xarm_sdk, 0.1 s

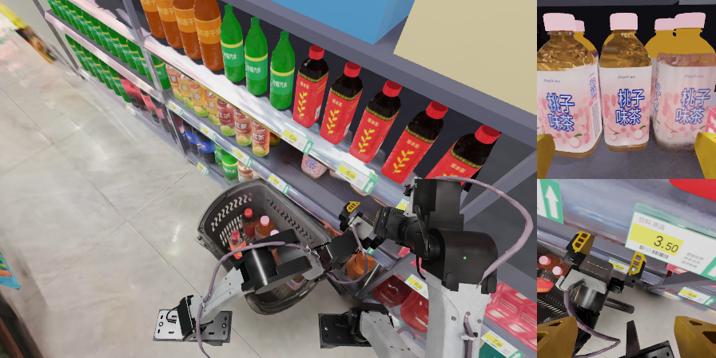R 174 -265 830, 53 -17 -83, -30 -95 1, 61. L 296 -280 636, 75 -65 11, -66 -75 0, 89. Camera -95 28 1405, 55 0 -83, 2 -100 1
right.set_servo_cartesian([174.5, -265.3, 829.7, 179.6, -34.0, -17.5])
right.set_gripper_position(556)
left.set_servo_cartesian([296.3, -280.2, 636.4, 0.8, -83.9, 138.2])
left.set_gripper_position(801)

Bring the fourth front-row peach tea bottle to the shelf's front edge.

right.set_servo_cartesian([174.2, -265.3, 833.6, 180.0, -34.9, -17.7])
right.set_gripper_position(563)
left.set_servo_cartesian([327.8, -307.0, 643.7, -3.7, -82.2, 142.6])
left.set_gripper_position(797)
